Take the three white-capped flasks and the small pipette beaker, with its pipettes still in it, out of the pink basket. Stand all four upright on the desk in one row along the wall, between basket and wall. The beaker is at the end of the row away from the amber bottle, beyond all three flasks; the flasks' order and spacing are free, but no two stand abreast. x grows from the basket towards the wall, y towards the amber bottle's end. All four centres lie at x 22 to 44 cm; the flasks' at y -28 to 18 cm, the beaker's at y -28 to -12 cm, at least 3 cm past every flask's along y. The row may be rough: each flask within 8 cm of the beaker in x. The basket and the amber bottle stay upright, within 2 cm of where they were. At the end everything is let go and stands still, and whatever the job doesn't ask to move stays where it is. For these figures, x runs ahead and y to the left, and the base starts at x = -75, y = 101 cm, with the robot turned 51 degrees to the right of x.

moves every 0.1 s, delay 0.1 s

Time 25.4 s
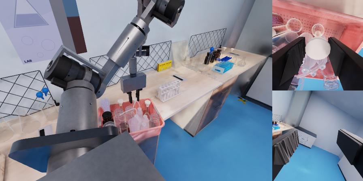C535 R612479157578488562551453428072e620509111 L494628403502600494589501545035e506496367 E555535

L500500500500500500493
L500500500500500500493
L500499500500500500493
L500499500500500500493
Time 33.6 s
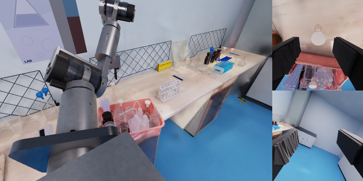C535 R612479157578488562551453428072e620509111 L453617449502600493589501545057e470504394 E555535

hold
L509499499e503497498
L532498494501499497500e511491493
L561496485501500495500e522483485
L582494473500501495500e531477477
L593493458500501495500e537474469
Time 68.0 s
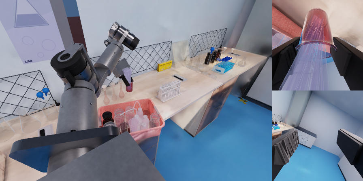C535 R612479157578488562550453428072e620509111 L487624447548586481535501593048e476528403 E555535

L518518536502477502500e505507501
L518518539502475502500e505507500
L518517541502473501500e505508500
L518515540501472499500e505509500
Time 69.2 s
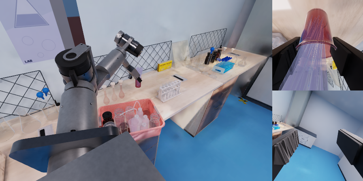C535 R612479157578488562550453428072e620509111 L502638484547584529447500585048e480537404 E555535

hold
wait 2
L501504501
L501508501
L500509500
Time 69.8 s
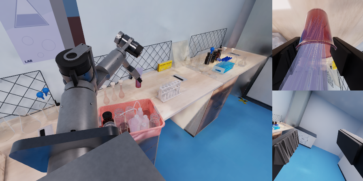C535 R612479157578488562551453428072e620509111 L502640485547584529447500585048e480538404 E555535

L499508499
L500507500
L500507500
L500506500
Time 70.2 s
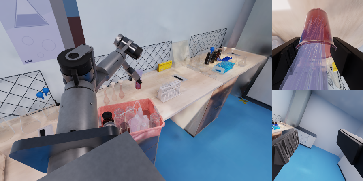C535 R612479157578488562551453428072e620509111 L502644484546584529447500585048e479540405 E555535

L500505500
L500505500
L500504500
L500503500
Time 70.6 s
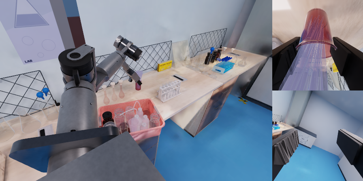C535 R612479157578488562551453428072e620509111 L502645485546584529447500585048e479542405 E555535

L500503500
L500503500
L501503500
L501502500
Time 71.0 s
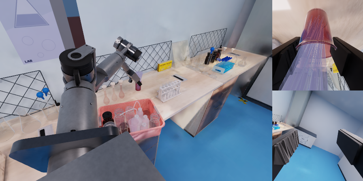C535 R612479157578488562551453428072e620509111 L502647485546584529447500585048e478543405 E555535

L500502500
L500502500
L500502500
L500502500
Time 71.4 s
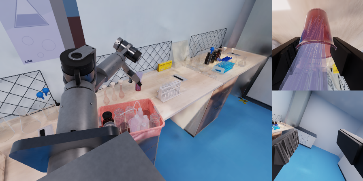C535 R612479157578488562551453428072e620509111 L502648485546584529447500585048e478544405 E555535

L500502500
L501502500
hold
L500501500
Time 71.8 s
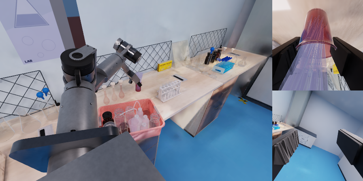C535 R612479157578488562551453428072e620509111 L502649484546584529447500585048e478545405 E555535

L500502500
hold
hold
hold
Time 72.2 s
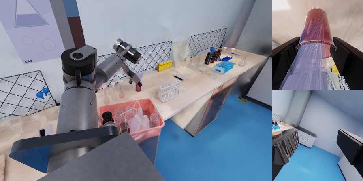C535 R612479157578488562551453428072e620509111 L502649485547583529447500585048e478545405 E555535

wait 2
L501500500500500499522
L500500500500500500522
L500499500500500500507
hold
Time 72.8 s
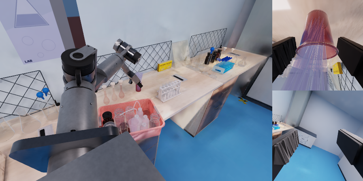C535 R612479157578488562551453428072e620509111 L502650485547584529447500585069e478545405 E555535

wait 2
L497495498
L494490496
L494487496
L494486497
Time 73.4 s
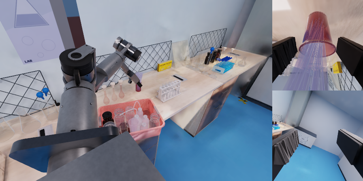C535 R612479157578488562551453428072e620509111 L500647483547584529447500585069e478542405 E555535

L494487497
L494487496
L496489496
L496489497
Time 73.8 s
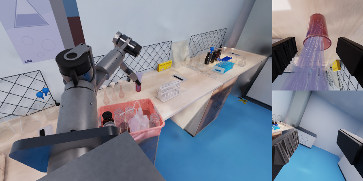C535 R612479157578488562551453428072e620509111 L498641482547583529447500585069e478536404 E555535

L494488497
L494487496
L494487496
L494487496
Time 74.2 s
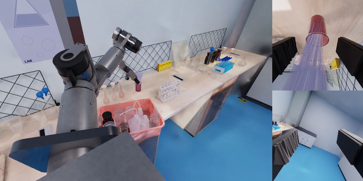C535 R612479157578488562551453428072e620509111 L495636480547583529447500585069e478531404 E555535

L494487496
L495489497
L495489497
L494488496
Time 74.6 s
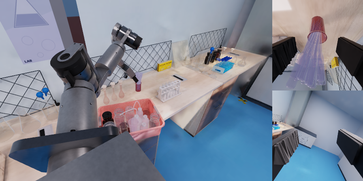C535 R612479157578488562551453428072e620509111 L492632478547584529447500585069e478527403 E555535

L494488496
L494488496
L494487496
L494487496
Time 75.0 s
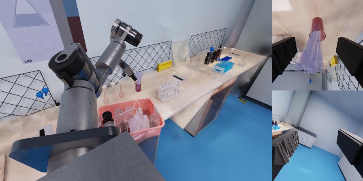C535 R612479157578488562551453428072e620509111 L489627476547583529447500585069e478523401 E555535

L494489497
L497494499
L500499500
hold
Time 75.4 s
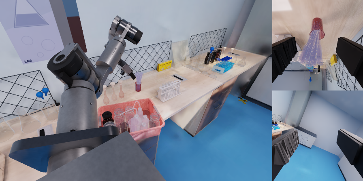C535 R612479157578488562551453428072e620509111 L488625476547583529447500585069e478521401 E555535

hold
hold
hold
hold
